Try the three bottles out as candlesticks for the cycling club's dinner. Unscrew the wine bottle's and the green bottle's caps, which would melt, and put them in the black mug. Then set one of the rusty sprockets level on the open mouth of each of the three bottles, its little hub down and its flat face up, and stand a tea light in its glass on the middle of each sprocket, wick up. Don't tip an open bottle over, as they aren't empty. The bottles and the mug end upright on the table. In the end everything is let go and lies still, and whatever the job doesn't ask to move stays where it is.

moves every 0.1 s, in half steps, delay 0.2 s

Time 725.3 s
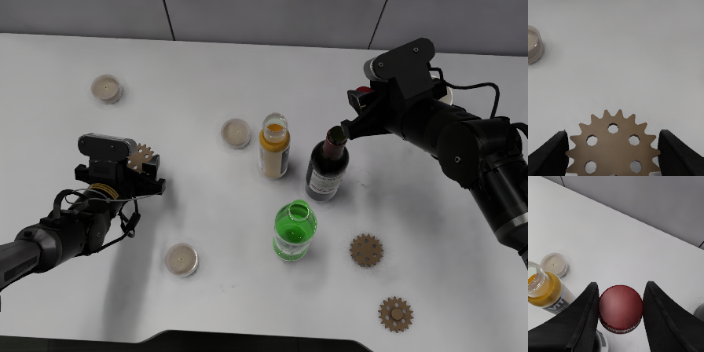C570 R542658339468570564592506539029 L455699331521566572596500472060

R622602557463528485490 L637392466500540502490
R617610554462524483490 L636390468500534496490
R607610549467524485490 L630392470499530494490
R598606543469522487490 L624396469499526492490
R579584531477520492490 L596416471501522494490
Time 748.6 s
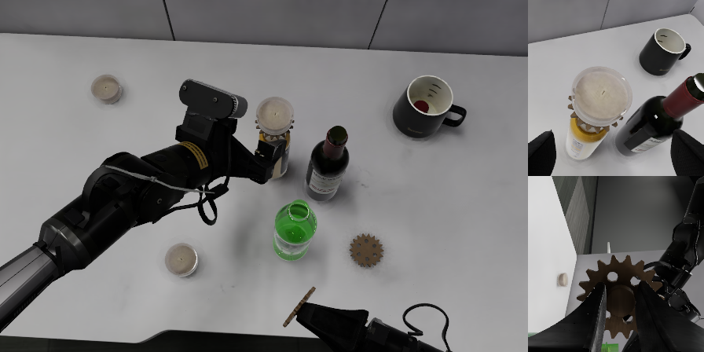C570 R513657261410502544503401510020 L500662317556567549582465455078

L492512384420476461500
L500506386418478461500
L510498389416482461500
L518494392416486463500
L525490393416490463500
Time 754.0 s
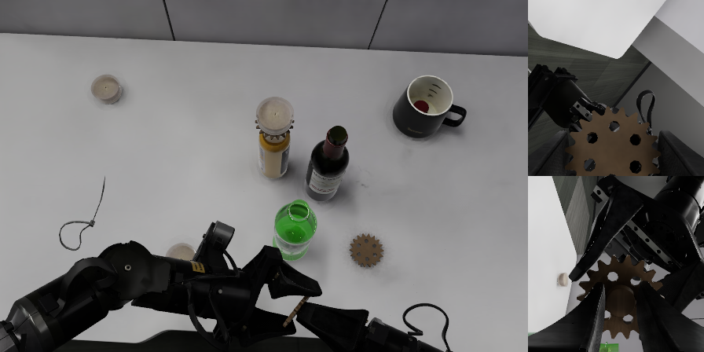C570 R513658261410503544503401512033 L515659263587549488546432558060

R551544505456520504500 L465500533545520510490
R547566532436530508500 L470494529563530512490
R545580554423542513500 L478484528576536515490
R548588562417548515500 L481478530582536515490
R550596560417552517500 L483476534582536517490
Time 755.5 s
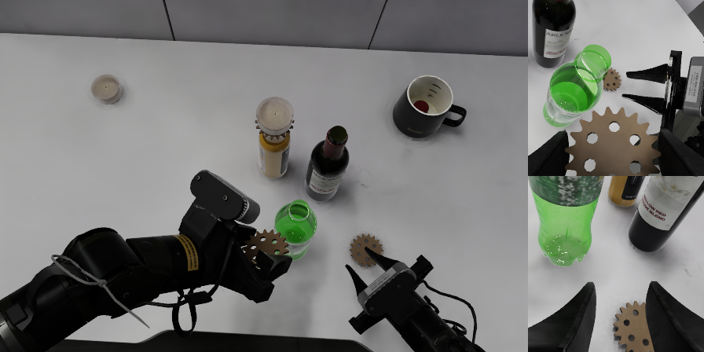C570 R543701286464558573585488551033 L503657282561574528563476426060

R534546517473544514500 L493468531545518514490
R520530504483524508500 L498470520529510505490
R512518497490512503500 L499474514518506500490
R505512493494504501500 L501474510510502495490
R503508494 L503476508508500495490
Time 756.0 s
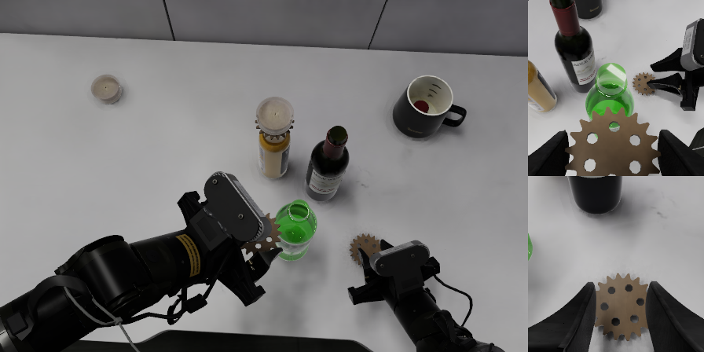C570 R547707290475564573595501531033 L502656286557574536555499417060

R501506494 L501476508506500495490
R501506494 L501476508505498493490
R501506494 L501480506506500495490
R501506494 L499488506
R502504496 L498494504
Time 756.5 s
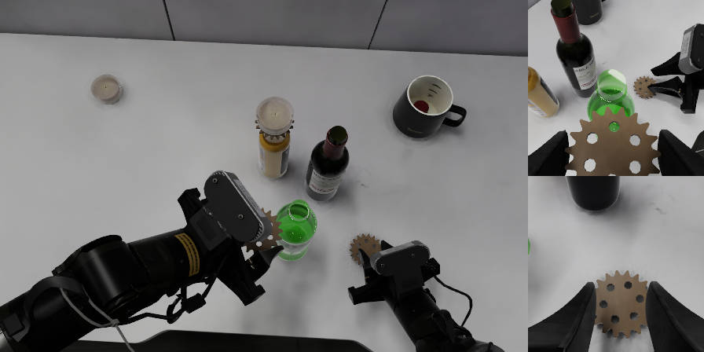C570 R548707290476565572595501530033 L502654286558572537555499416060

R502504496
R502502496
hold
hold
hold
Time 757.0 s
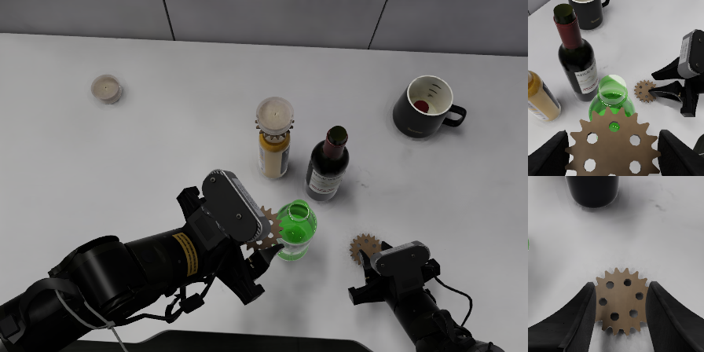C570 R548708289476566572595502530033 L502653286559572538554500416060

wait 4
R500498500500500500540 L513500509
R502498500500500500540 L526500518
R499512510500500500529 L545504528
R496526518500500500511 L556514537
R492542525 L555524535
R489546529 L551528534
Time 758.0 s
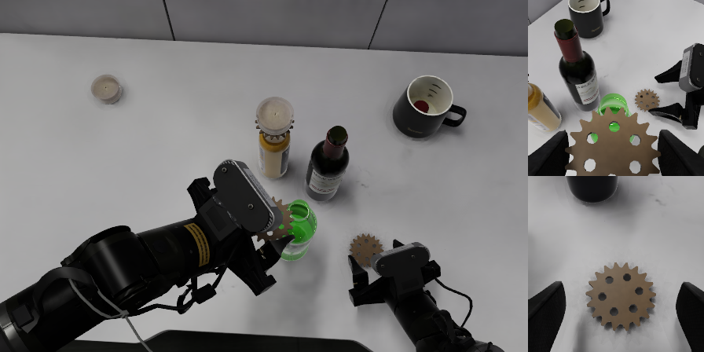C570 R548712289477568570596501529077 L509652291559571539554500416060

R488538525506498501500 L536536523
R492528519506498501500 L524540516
R493514513506498501500 L513538509
R493504511 L506538503
R493498511 L502534500
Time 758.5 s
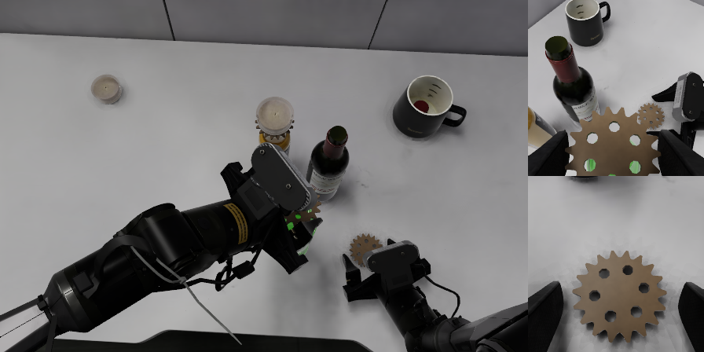C570 R548719292478567571596500529078 L516656295560570539554501416060

R493498509 L500528498
R493500507 L498522498
R493498507 L498520498
R495498507 L498522498
R496500504 L498522498
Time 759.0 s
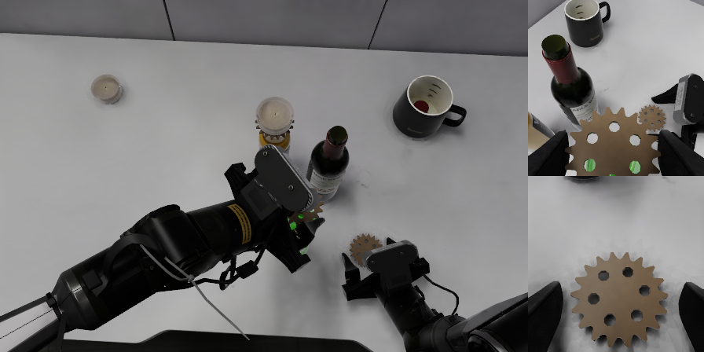C570 R548719292478566572596501529078 L516658295560570539554501416060

L498518498
L500510498
L500506500
hold
hold
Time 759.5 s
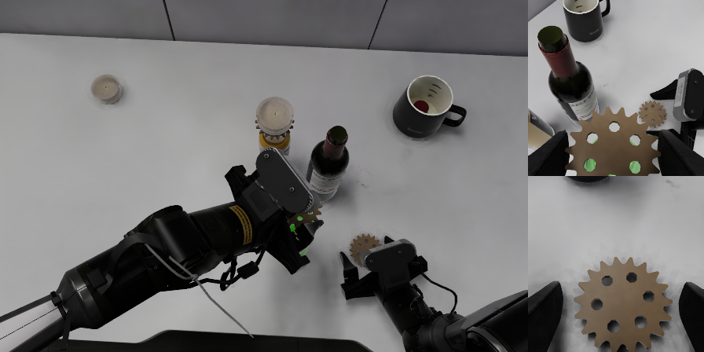C570 R547719293477566572595501530078 L516660295559571538554501416060

hold
hold
R500498500500500500460 L500500500500498498519
R500498500500500502460 L500500500500498498519
R500498500500500500460 L491476495500500498516
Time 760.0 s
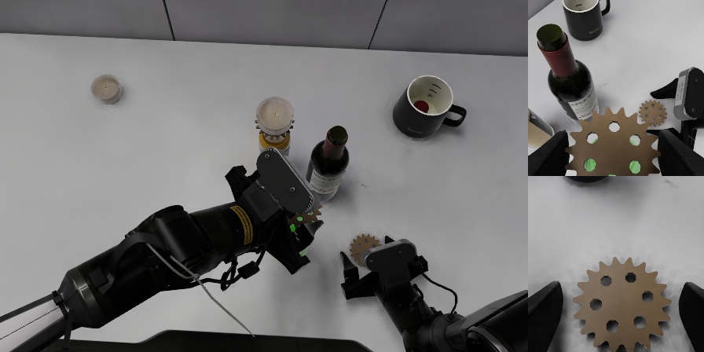C570 R547719293477566572595501530062 L516660295559571538554501416069

R498498500500500500460 L481454490
R498474504500500498460 L451440510500490504500
R499450508500500498460 L428434531499482506500
R499420530501494490490 L408474569499470508500
R498402550500490482490 L396516596499462512500
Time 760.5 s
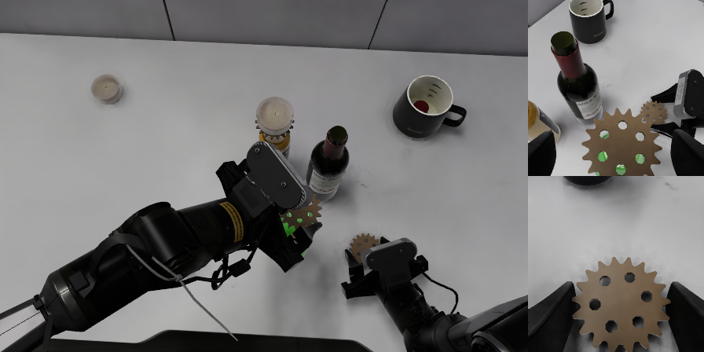C570 R547716293476566572595501530060 L510653297557571541558501418078

R495386559498482480490 L389550608497458512500
R493376557496478480490 L387568609497458512500
R490368543493472489490 L389580604495460510500
R485362531490466495490 L389582600497462508500
R482360522487462507490 L386582595496462504500
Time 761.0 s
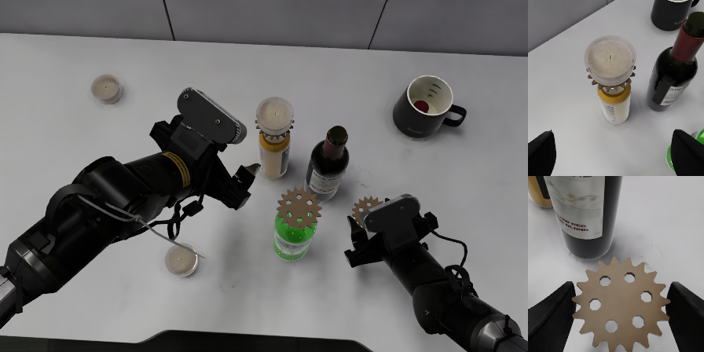C570 R545689306474569568589490544060 L485662321536576555580506440078

R478360518485458517490 L386582591496462502500
R473364516490454521490 L386582591498460498500
R473368514498450522490 L388584590497460494500
R477396508503456516490 L390584594501460490500
R480424502507462509490 L392584598505462488500
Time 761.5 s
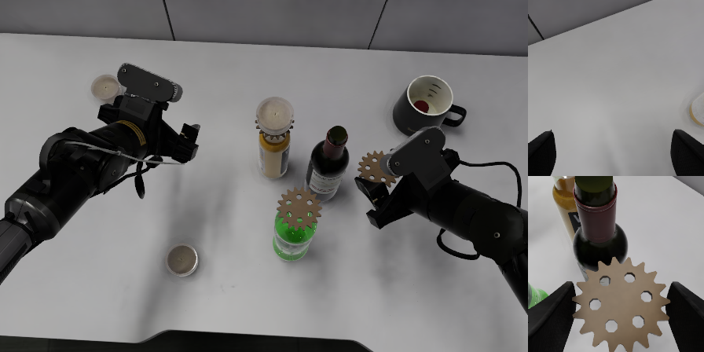C570 R542663312453569555576500565060 L463678339520577561592506462078

R484458495505476506490 L398582599509462487500
R490480495502486504490 L401578601511464487500
R491492495500494504490 L408566597515470489500
R494494497 L414556588517474492500
R492494497 L426542573518480496500
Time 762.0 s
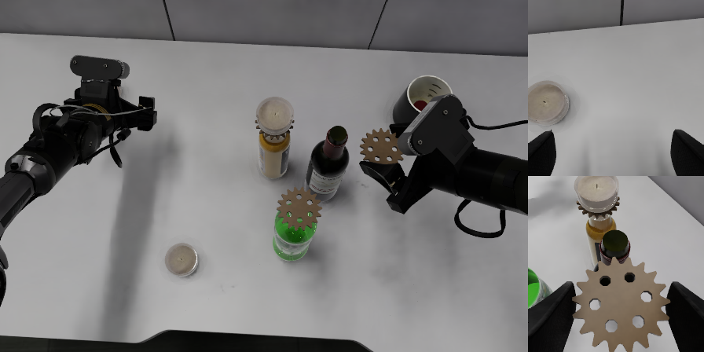C570 R541654313443566549565500576060 L439698360508573568599500489078

R492494499 L435536562516486501500
R494494499 L450524547514490501500
R496496498 L461518536512494501500
L478508522508496501500
L491500513
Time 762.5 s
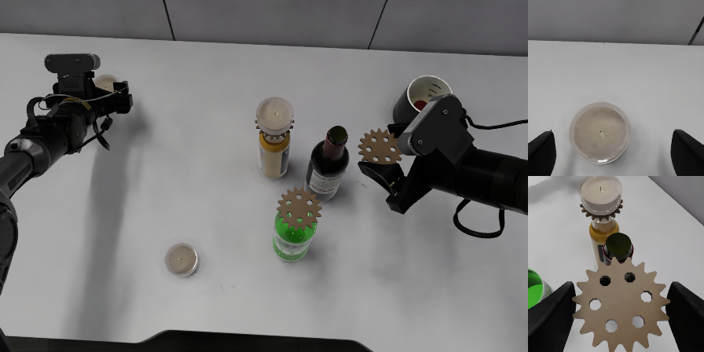C570 R540654313441565548564501577060 L427706370501566575600500498078

L499494508
L501494506
L503494506
L503494506
L502496504
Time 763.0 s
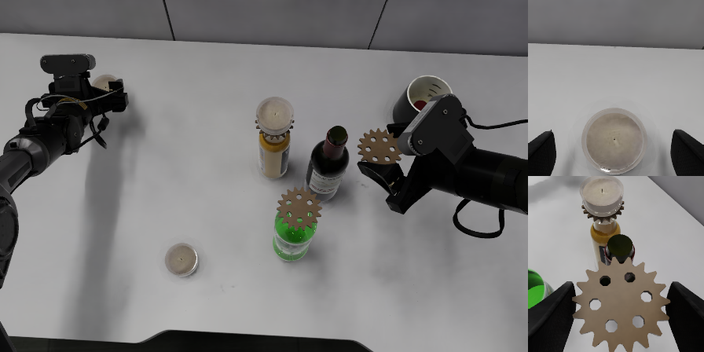C570 R540654313441565548564501577060 L426706371500566575600500499078

hold
hold
hold
R487500509 L501512512
R476500520 L502526522
R461502534 L502542524
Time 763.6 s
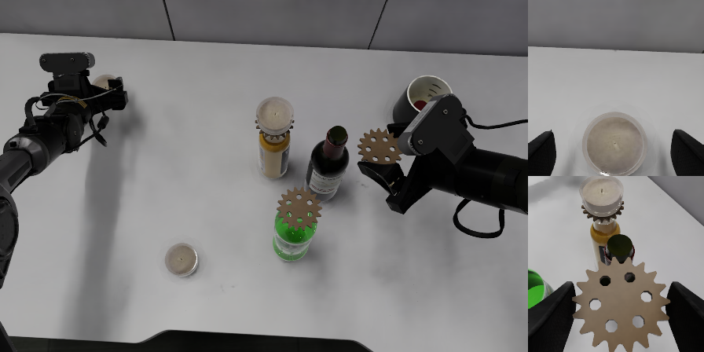C570 R540654314441565548564501577060 L426707372500565576600500500078

R450506543 L502554522
R450514543500500496490 L501548514
R455520540 L503536506
R468528529 L502518502
R480534520 L502506502
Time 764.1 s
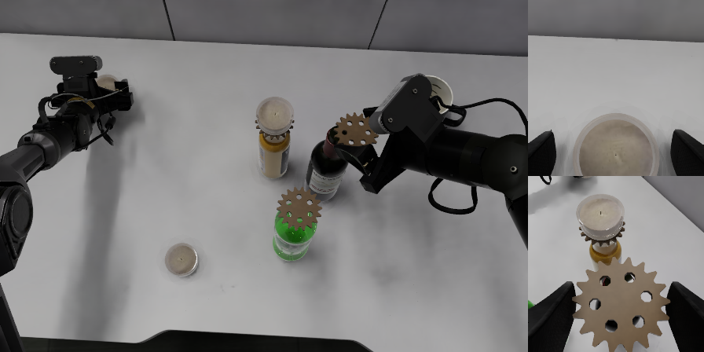C570 R531655321440565547563503577060 L426716375500566575600500500078

R491530511
R494526505
R494518501
R494512499
R496510496
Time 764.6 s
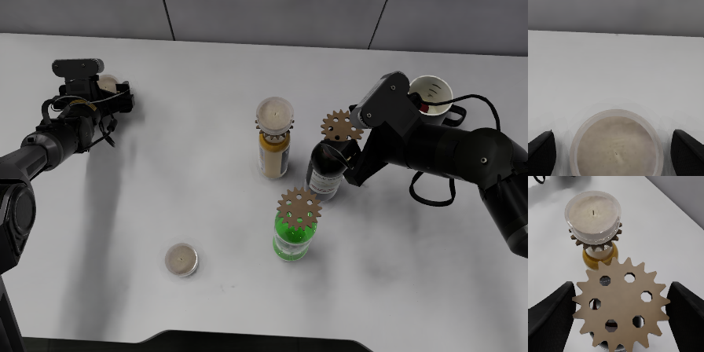C570 R529660324441565548564501577060 L426717375500565576600500500078

R496510496
R496510496
R496510496
R496510496
R497510494
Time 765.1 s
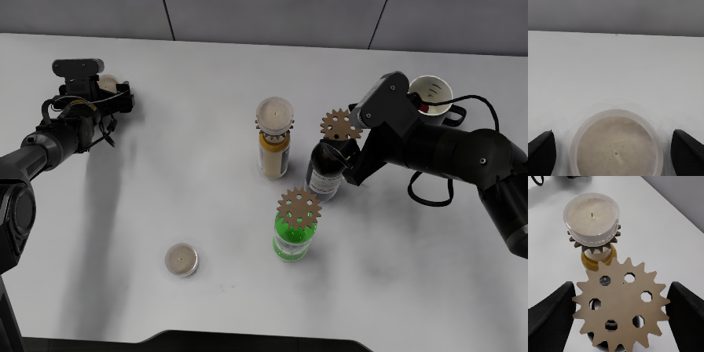C570 R529660324441565549564501576060 L426717375500565576600500500078

R497510494
R497510494
R497508494
R497508494
R499508494
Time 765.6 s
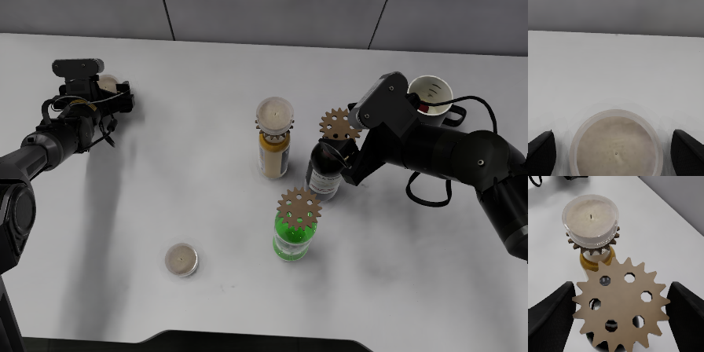C570 R529660324442565549565500576060 L426717375500565576600500500078

R498508496
R498508496
R500506498
R500506498
R500506498
R500506498
R500506498
R500506498
R500506498
R500504498
R500504498
R500504498
R500504498
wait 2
R500504498500500500518 L500498500500502500460
R500504498500500500518 L500498500500502500460
R504482496500500500515 L500498500500500500460
R510432505508502501500 L498500500500500500460
R521408508512504503500 L496500500500500500460
R526406504514506503500 L498500500500500500460
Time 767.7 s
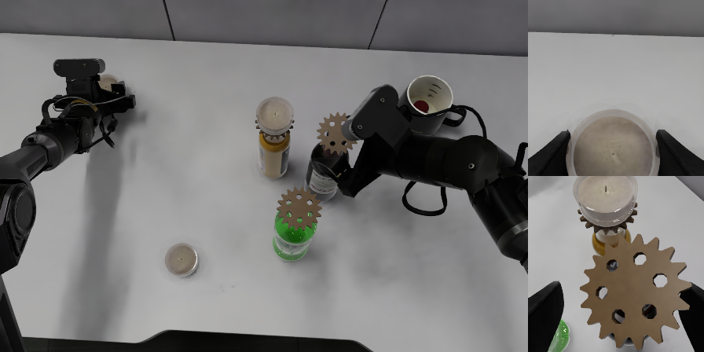C570 R528665320441569542562505578077 L426717375501565576600500499056

R523422506514506503500
R519438512514506503500
R516448517514506503500
R514450517514506503500
R514450517516506503500
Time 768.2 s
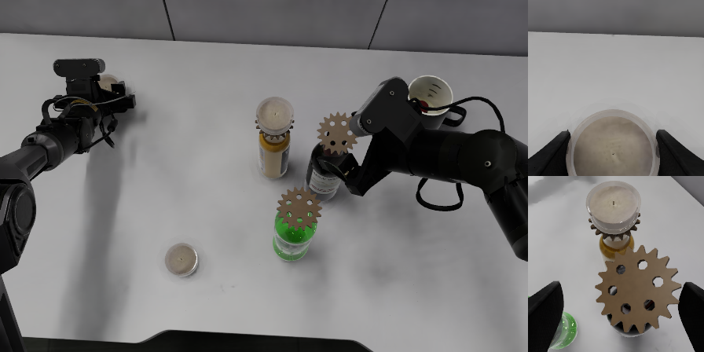C570 R529659318441569541562505579077 L426717375501565576600500499056

R514450519516506503500
R511458515512506503500
R507474511508506501500
R505488508504504502500
R502496504
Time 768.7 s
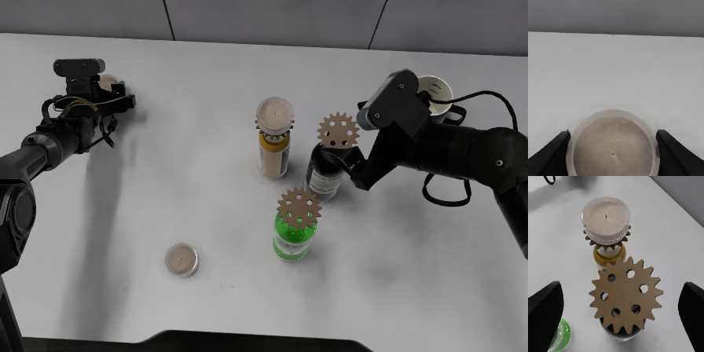C570 R530653320441566546563502577077 L426717375501565576600500499056

hold
hold
hold
R500500500500500500460
R500500500500500500460
